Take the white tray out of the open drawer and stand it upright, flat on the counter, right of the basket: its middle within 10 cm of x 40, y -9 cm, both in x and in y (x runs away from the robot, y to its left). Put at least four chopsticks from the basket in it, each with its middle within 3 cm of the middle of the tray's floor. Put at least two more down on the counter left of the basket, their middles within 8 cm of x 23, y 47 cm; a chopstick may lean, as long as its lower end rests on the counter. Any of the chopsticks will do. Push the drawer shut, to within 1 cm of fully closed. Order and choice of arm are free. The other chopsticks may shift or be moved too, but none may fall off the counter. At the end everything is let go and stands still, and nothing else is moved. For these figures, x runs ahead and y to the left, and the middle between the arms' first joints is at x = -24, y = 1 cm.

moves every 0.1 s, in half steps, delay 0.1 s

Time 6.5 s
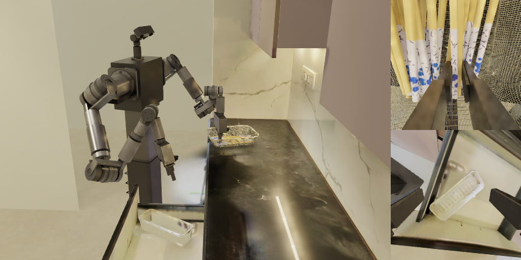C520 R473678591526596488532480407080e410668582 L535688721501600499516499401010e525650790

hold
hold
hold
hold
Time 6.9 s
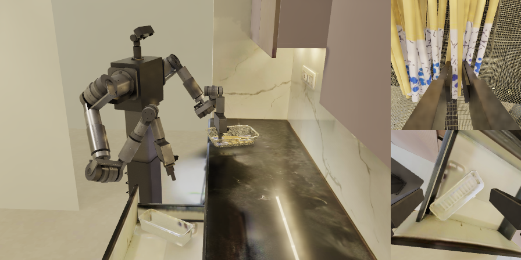C520 R473678591526596488532480407080e410668582 L535688721501600499516499401010e525650790

L501464502501498502491e509484490
L499386509e528446473
L500326517e541418462
L503350514e533426469
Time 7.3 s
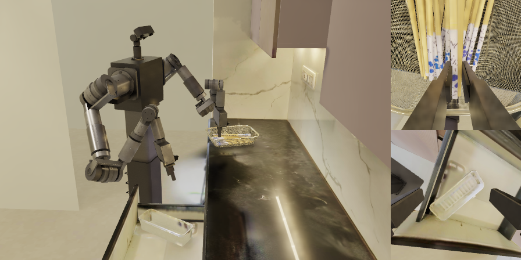C520 R473678591526596488532480407080e410668582 L534675724498600501517501402010e528645788

L503428503e516464486
L502484499
hold
hold
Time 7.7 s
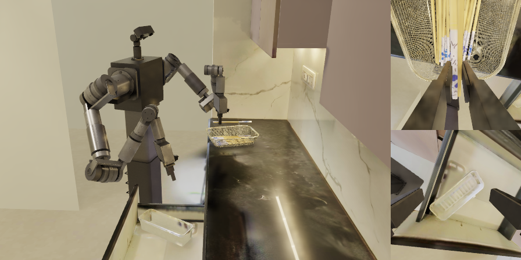C520 R473678591526596488532480407080e410668582 L534660725500600499517499401010e532636784

hold
L520502533498504501491e510504535
L564504613498508501491e529510611
L592500679499506498491e535508668
L577494659501502496491e524500649
L537496578e509498573
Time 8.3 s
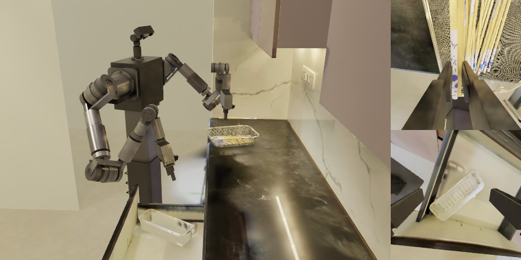C520 R473678591526596488532480407080e410668582 L546660748500600498511498401010e537637804

L509500520
hold
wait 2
L505504502498500501491e494508502
L516520509496500499491e483528506
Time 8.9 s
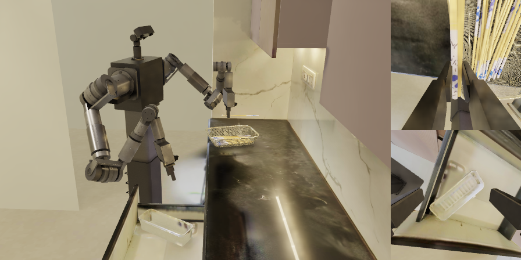C520 R473678591526596488532480407080e410668582 L549660754501600498511498401010e537638812

L529540521493500498491e467554510
L536560540494498500491e450574514
L536578559e438584516
L529590579501494502491e428586518
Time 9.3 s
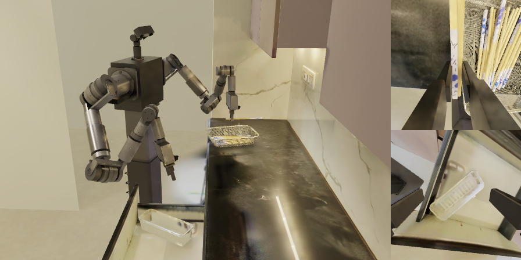C520 R473678591526596488532480407080e410668582 L557668760503600494510494401010e530649814

L516594592503492503491e422582520
L502590593506494506491e426570520
L491574582508494505491e440552515
L490546555506496504491e461532510
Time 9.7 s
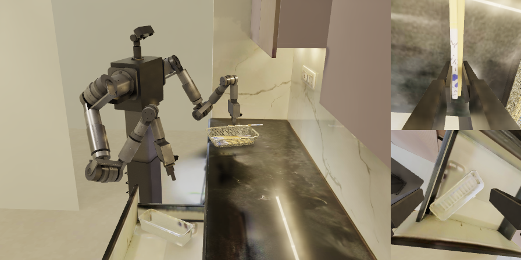C520 R473678591526596488532480407080e410668582 L561686779502600498514497401010e517663817

L493520522e482514504
L497504503
hold
hold
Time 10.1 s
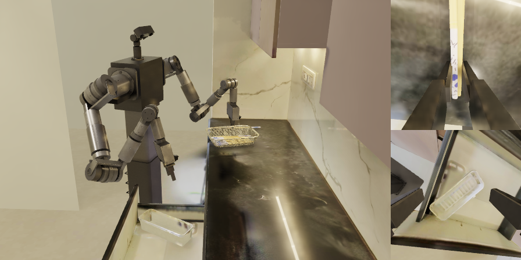C520 R473678591526596488532480407080e410668582 L559690784500600499515499401010e512667819

hold
L500500500500500500534
L500498500500500500534
L500498500500500500520
hold
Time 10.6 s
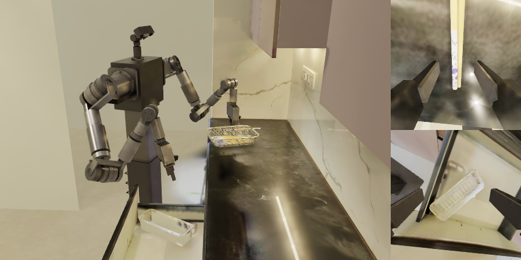C520 R473678591526596488532480407080e410668582 L559690784500600500515500401043e512667819

hold
hold
L518466496502500493500e523482498
L551392488503500478500e567440497
L569334486504500464500e597406499
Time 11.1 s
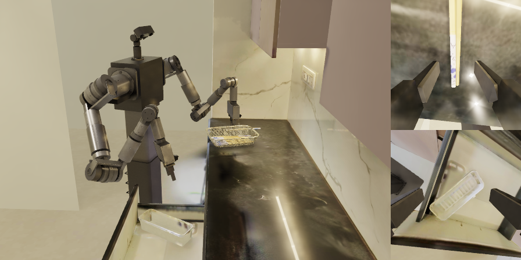C520 R473678591526596488532480407080e410668582 L562685783504600500516500401043e515664818

L557354492506500468500e583412500
L527428499503502484500e539454501
L509482501
hold
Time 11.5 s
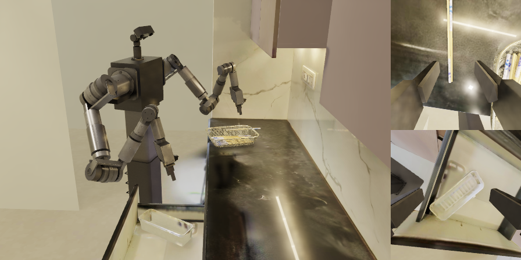C520 R473678591526596488532480407080e410668582 L570662781520598502515499401043e528651818

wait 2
R501508496502506499500e492504501
R498528484509524497500e466512506
R492554467518548496500e436522512
R481580447522564496500e412526517
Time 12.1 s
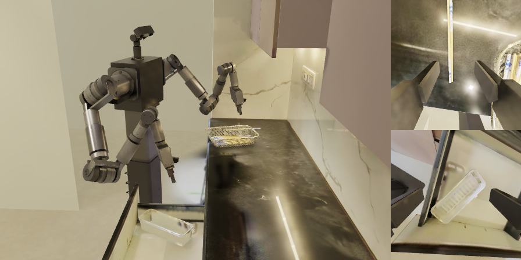C520 R473681589527596489519484403080e405669582 L571662781520598502515499401043e528651818

R467596433522572496500e395526521
R449600425519576500500e391518522
R441594424513570502500e401510519
R443578436507554502500e418504515
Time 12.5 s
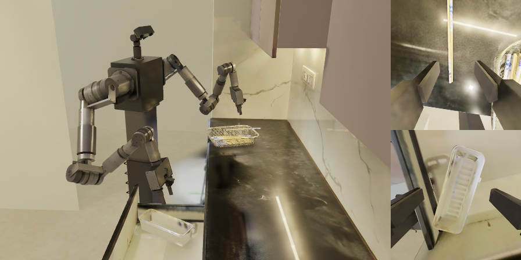C520 R469697577525596490472497404080e388673586 L571662781520598502515499401043e528651818

R457550458503532501500e445500511
R479522484503512501500e476500504
R493506498
hold
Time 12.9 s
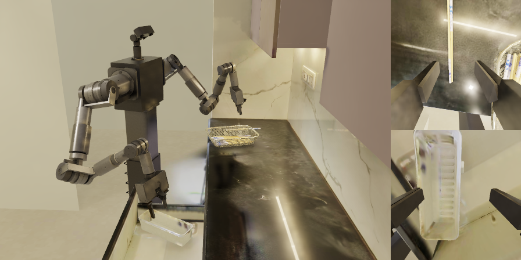C520 R461708568522597486447500415080e376674588 L571662781520598502515499401043e528651818

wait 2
R504512499e496500501
R507546495e482500504
R507584495e469500507
R497608497501502502500e461500510
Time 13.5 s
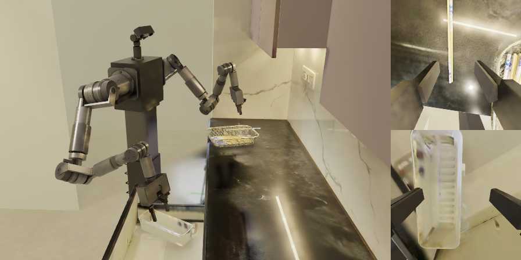C520 R463714566523596486447501415080e375674589 L571662781520598502515499401043e528651818

R489606498e463500509
R485574501e475500507
R488532502e490500502
R496508501
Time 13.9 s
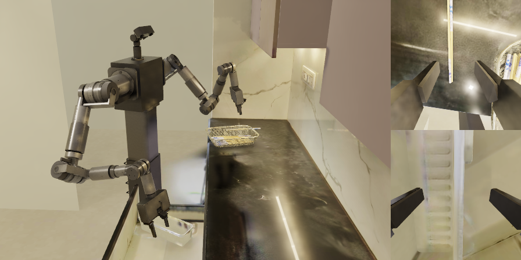C520 R462731566522597486446501416080e368674590 L571662781520598502515499401043e528651818

hold
hold
hold
R500500500500502500460
R500500500500502500460
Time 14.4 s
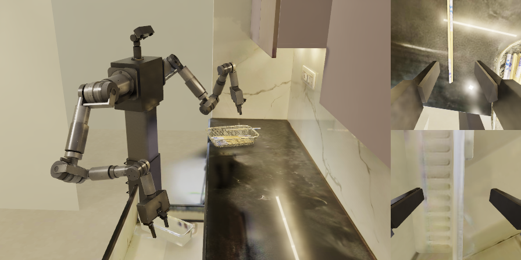C520 R462731566522597486446500416071e368674590 L571662781520598502515499401043e528651818

R501500502500500500460
R500500500500500500460
R500500500500500500469
R500500500500500500490
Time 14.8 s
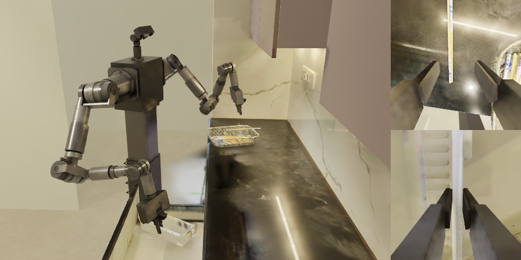C520 R461731566522597486446500416007e368674590 L571662781520598502515499401043e528651818

hold
hold
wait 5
R504490501e507500495
R515462499e520496484
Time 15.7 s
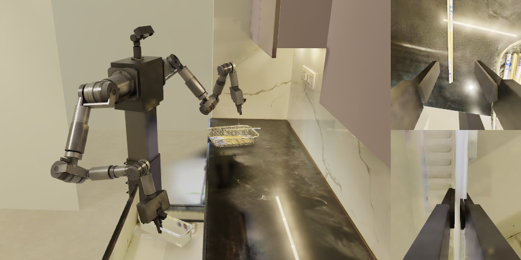C520 R461731566522597486446500416004e369673590 L571662781520598502515499401043e528651818

R528428496504502499498e539492471
R538394493e555484457
R537370491502500495498e565476449
R529356492e567470444
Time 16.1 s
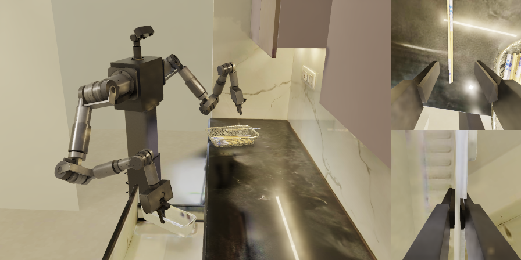C520 R466716566521597489445503416004e377671584 L571662781520598502515499401043e528651818

R516352492e569462443
R504356492495498498498e567458444
R493370492493498498498e558456449
R485392493493500498498e546460458
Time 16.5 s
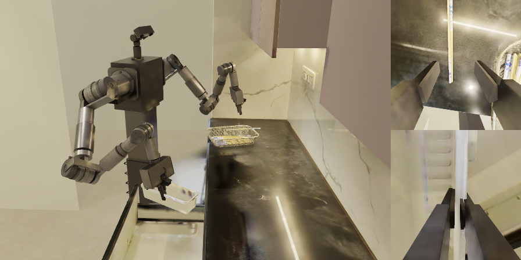C520 R467691566521597490446503416004e389665574 L571662781520598502515499401043e528651818

R485418493e535466468
R489452493496500499498e521478482
R496480495e510490492
R502494499
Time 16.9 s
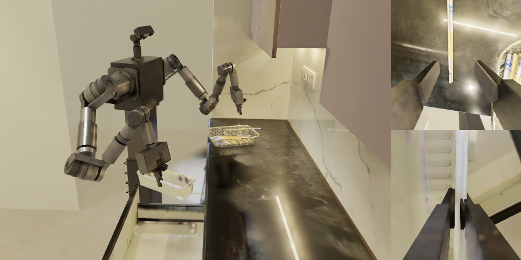C520 R464673565521597486446500416004e396659567 L571662781520598502515499401043e528651818

hold
hold
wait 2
R509502501502500499498e506502504
R535506509507502495498e526510514
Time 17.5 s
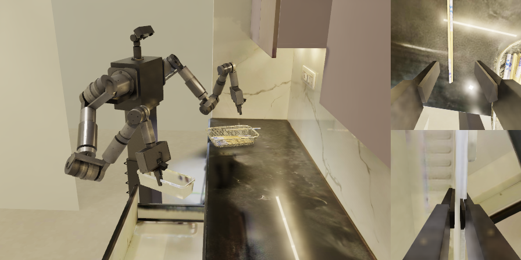C520 R464673565522597486446500416004e398659568 L571662781520598502515499401043e528651818

R571510519512502491498e555518529
R607514536516502490498e587522545
R638514552518500491498e612520562
R661514574520496491498e632512578
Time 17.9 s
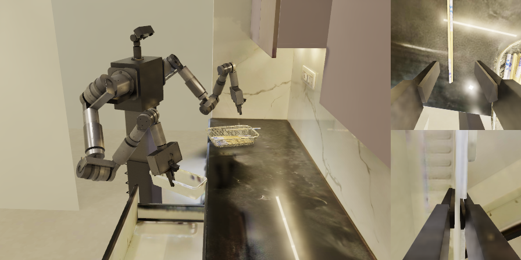C520 R480675569526596493444510418004e409661575 L571662781520598502515499401043e528651818

R676510598521494493498e643502595
R680506622516490496498e648488610
R681498647510484498498e647472624
R670492670504478501498e637456633
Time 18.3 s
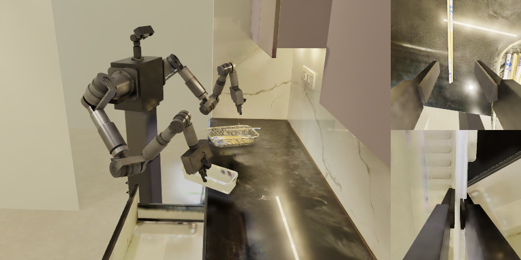C520 R515679588529595505447520417004e437661594 L571662781520598502515499401043e528651818

R652482685499474503498e624442638
R631474691492470503498e605432638
R607468689486468503498e587428635
R582466679484470502498e565428627
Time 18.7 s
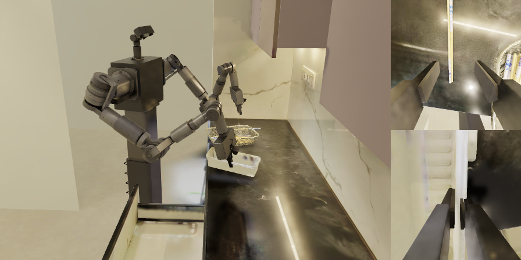C520 R544676623526596506462516409004e460650620 L571662781520598502515499401043e528651818

R560464659481472500498e547434613
R539468631481476500498e531444593
R525474597485480499498e519458570
R513484559491488499498e509476542
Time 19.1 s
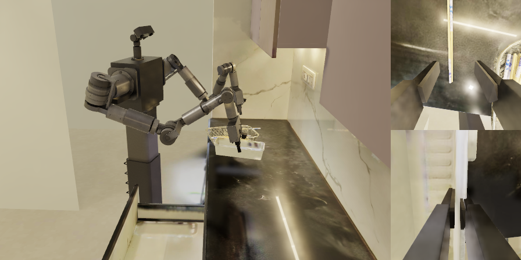C520 R555671651524597498479503402004e470638641 L571662781520598502515499401043e528651818

R504492524e502490518
R502498506
hold
hold
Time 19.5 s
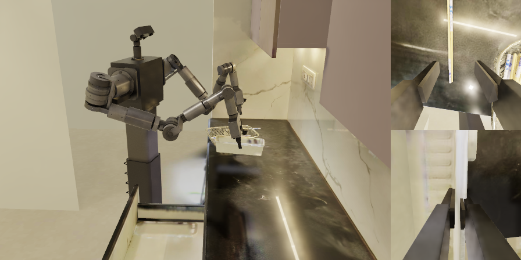C520 R557670656525597496483500402004e470636645 L571662781520598502515499401043e528651818

hold
R502526499e493516492
R502580499e482540479
R495598498e477548477
R492558495e486528486
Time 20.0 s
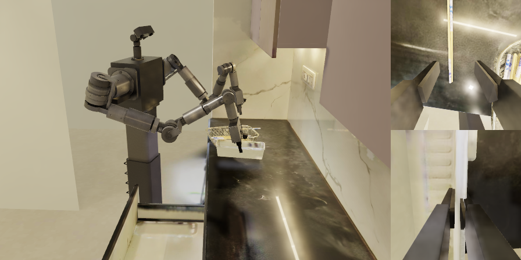C520 R557679657525597496483500401004e469639644 L571662781520598502515499401043e528651818

R495518498
hold
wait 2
R500498500500500500540
R500498500500500500540
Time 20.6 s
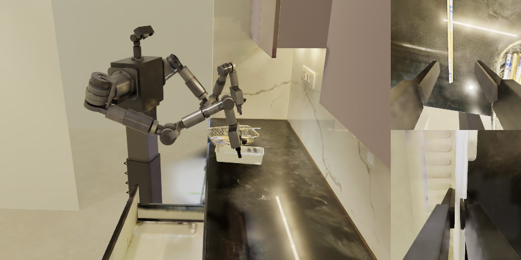C520 R557683657525597496483500401012e468642642 L571662781520598502515499401043e528651818

R500498500500500500524
hold
hold
hold
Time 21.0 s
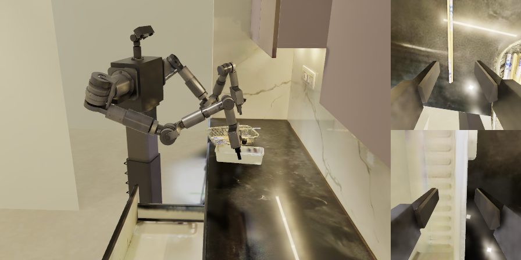C520 R557683657525597496483500401044e468642642 L571662781520598502515499401043e528651818

R499484503499498496500e498502501
R497448510498494490500e496506501
R489410517498492482500e496506501
R480392522498490477500e494508502
R475402520498490477500e495508504
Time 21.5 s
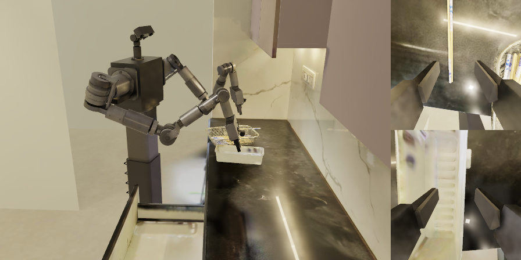C520 R556673658532595495486500401044e467642642 L571662781520598502515499401043e528651818

R481436513499494485500e495506504
R491474505498498494500e499502503
R499494503
hold
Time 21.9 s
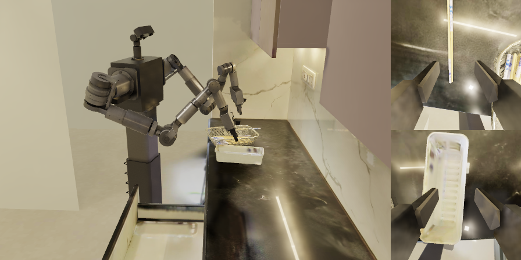C520 R552659661541591496490500400044e466644642 L571662781520598502515499401043e528651818

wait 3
R493508488505498502500e495508491
R476530456513496506500e482528468
R452556409521496512500e463554439
R424576360526496514500e441574413
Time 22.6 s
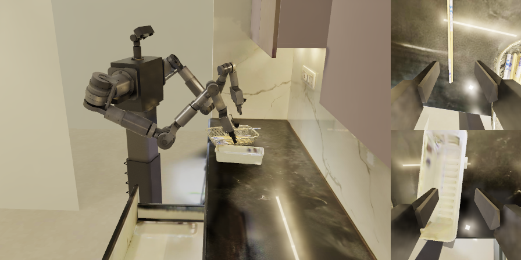C520 R548662656539592503494506400044e463648638 L571662781520598502515499401043e528651818

R392584320529498509500e414588393
R360584289525498504500e384594380
R327574273516498498500e361586374
R304554275504498494500e343572376
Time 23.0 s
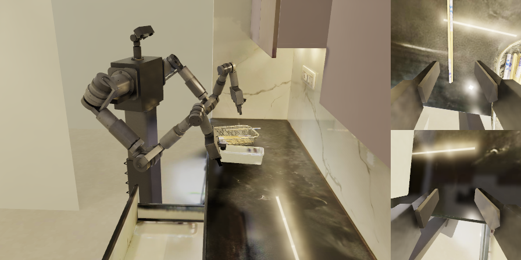C520 R525677620535591523500524403044e445663617 L571662781520598502515499401043e528651818

R293532292491498493500e335550383
R299510321481496494500e340528398
R321494358477492496500e361510416
R361486399480492499500e390498438
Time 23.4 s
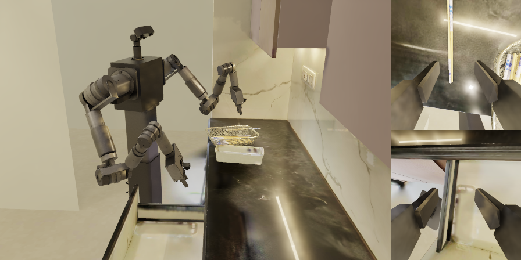C520 R485681582539590519508517402044e416673596 L571662781520598502515499401043e528651818

R415488441485496501500e433496462
R465496474494500500500e471498485
R492500495
hold
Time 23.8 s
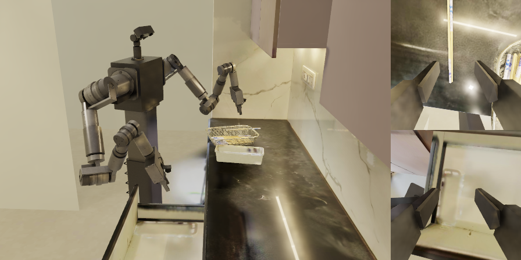C520 R470679571539591513510509401044e402673588 L571662781520598502515499401043e528651818

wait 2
R480516473499502504500e478500493
R424550408501508508500e424496478
R349582334499516515500e359484464
R279588288495520521500e319462453
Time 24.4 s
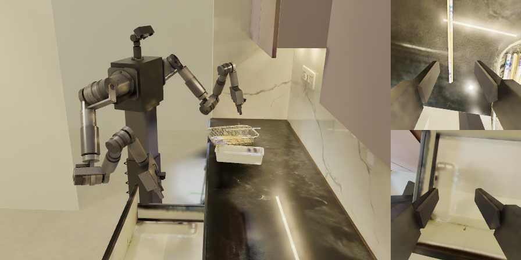C520 R460685559537592512508509401044e393672586 L571662781520598502515499401043e528651818

R348548368495514515500e385470469
R343526376493512515500e396456472
R322516354488508515500e388442466
R347502383488510513500e409446471
